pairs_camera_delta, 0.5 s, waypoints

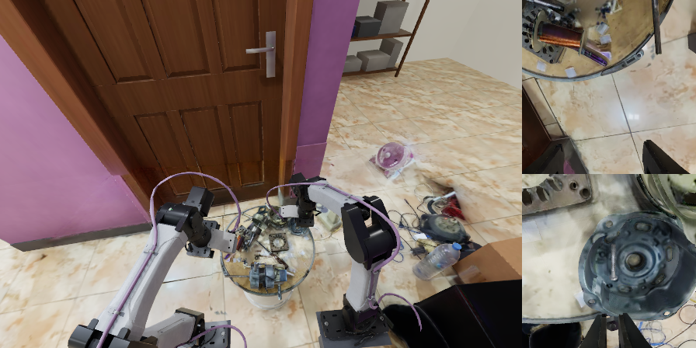R 167 205 870, 2 67 74, 10 -74 67, 6. L -156 225 675, 11 54 84, -12 84 -53, 45. Camera 860, -3 -69 -72

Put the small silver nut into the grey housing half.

R: position x=+9 y=+12 z=+43 rotation rx=-1.9 ry=+0.9 rz=-0.3 grip=-6 | L: position x=+0 y=+0 z=+0 grip=+1
